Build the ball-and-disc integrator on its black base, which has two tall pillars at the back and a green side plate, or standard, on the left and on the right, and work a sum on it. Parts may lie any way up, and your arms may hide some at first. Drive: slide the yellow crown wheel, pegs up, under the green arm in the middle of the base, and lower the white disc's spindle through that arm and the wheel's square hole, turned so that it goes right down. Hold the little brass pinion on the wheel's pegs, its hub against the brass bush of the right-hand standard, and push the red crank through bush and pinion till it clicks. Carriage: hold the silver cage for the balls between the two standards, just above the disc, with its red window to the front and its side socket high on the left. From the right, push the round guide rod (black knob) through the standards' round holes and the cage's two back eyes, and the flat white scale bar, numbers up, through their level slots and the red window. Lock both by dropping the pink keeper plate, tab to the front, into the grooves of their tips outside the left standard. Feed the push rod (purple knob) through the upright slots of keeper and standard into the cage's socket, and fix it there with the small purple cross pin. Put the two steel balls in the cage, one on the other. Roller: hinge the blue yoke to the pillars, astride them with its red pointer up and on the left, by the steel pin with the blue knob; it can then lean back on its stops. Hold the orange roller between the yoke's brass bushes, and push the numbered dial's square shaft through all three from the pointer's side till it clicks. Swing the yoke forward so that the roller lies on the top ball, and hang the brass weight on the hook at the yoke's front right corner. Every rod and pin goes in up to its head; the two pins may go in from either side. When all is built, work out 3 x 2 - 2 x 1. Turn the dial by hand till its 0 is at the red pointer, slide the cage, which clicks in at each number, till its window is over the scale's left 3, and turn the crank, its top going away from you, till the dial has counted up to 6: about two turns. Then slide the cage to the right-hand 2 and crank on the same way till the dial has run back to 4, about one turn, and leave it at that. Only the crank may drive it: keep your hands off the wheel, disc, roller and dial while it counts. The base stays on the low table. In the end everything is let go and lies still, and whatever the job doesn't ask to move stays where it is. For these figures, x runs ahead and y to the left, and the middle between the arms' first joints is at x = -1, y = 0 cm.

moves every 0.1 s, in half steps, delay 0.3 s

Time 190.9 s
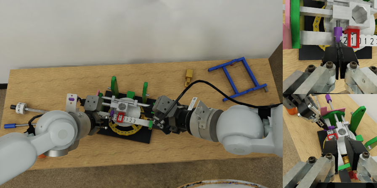C566 R503688324432563537546498589017e634602280 L477721331535585539594471480005e384630247

L503498514
L502498510
L502498508
L502498504
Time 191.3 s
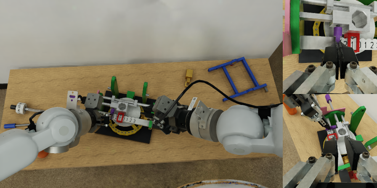C566 R503688324432563537546498589017e634602280 L478721333535585539594471480005e384629249

L502498504
L502498504
L502498504
L502498504
L502498504
L500500502500500498514
L500500498500500498508
L489472485500500500505
L475446473
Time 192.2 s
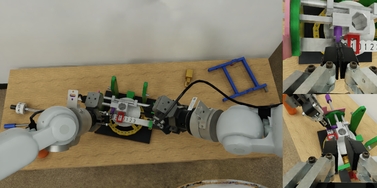C566 R503688324432563537546498589017e634602280 L478721333535585539593471480007e384628249

L451426478498494506500
L433426483493490512500
L408456493491486520531
L388490497487482523531
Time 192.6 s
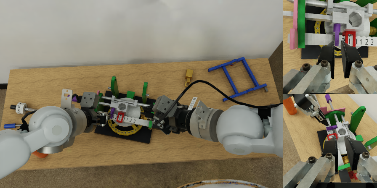C566 R503688324432563537546498589017e634602280 L473712329533586538594472482013e382625244

L388534493485482523522
L392560493487482521506
L411584484487484517500
L423594482487488515500
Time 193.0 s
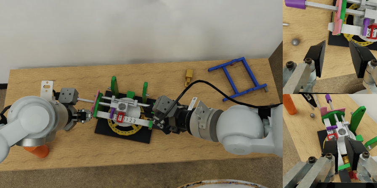C566 R503688324432563537546498589017e634602280 L453708329516593534599485494043e379620240

L445586483489492511500
L461572486494492508500
L477550489496494504500
L485534489496498504500e503496512
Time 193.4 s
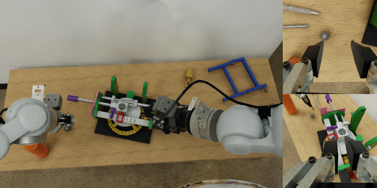C566 R503688324432563537546498589017e634602280 L437724327503596528600496504044e380622241

L490516496e502492510
L494506498
L496504498
L498504496
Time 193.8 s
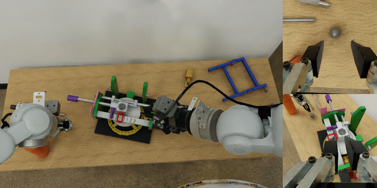C566 R503688324432563537546498589017e634602280 L434731325500597526600498506044e381623242

L498504496
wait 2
L498522506
L498538510
L498542506
L498536504
L498528506
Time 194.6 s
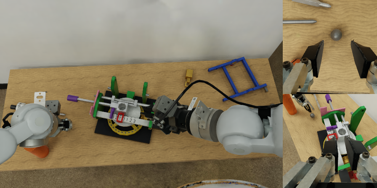C566 R503688324432563537546498589017e634602280 L434735327500596526600498506044e381624244

L498524504
L500514502
L500512500e503492514
L500514502e503492516
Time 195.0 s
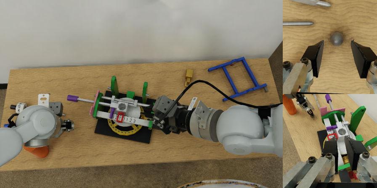C566 R503688324432563537546498589017e634602280 L434740328500597526600498506044e383626247

L498514504
L498514504
L500512502
L500510500498500500460
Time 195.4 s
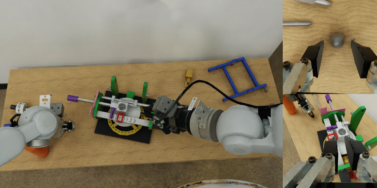C566 R503688324432563537546498589017e634602280 L434743328500597526600498506044e383626249

L500504498498500500460
L500502498500500500469
L500500498500500500478
L500500498500500500478
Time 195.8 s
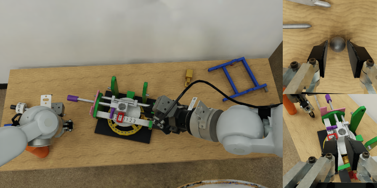C566 R503688324432563537546498589017e635601279 L434745329500597526600498506023e384626250

L502500498500500500478
L502500498
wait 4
R536500502 L500472498
R572500504 L500446498
R568502507 L519422489506502498490
R544502504 L539414474512506499490
R520500501e515510477 L570418459518510497490
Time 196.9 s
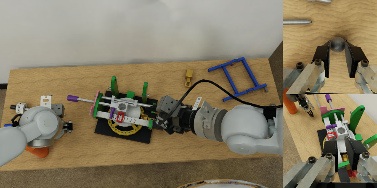C566 R508688324431563537546498589017e637601276 L434743327500597525600499506023e383625249

R508502500e506510490 L588418460522512497490
L602422471524516495490
L609422485528518495490
L608430505528516497490
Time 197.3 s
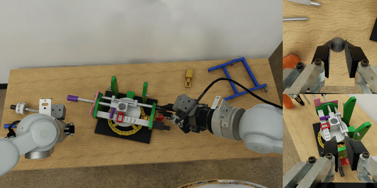C566 R516688325432563537547498588017e643602267 L444725321501593536600498502023e380621242

L615440520528516495490
L612454544528516495490
L603466557526516497490e537552566
L586482576524514497490e539554562
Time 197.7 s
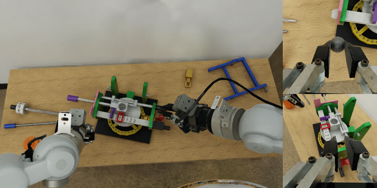C566 R516688325432563537547498588017e643602267 L465710322508584554600497490023e382623245

L570496586520510497490
L537516562512504501490
L514530533
L502530510
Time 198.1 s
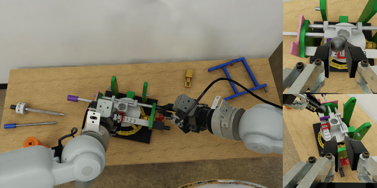C566 R516688325432563537547498588017e643602267 L482706334515574566598498480023e388630256

L500520504
L500508502
Le498506494
Le498506494
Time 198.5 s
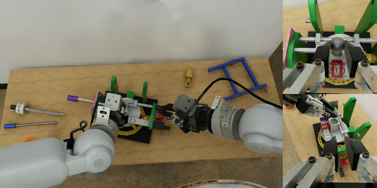C566 R516688325432563537547498588017e643602267 L486710340516572568598499479023e392634261

hold
L498498504
L498498504
L498498504
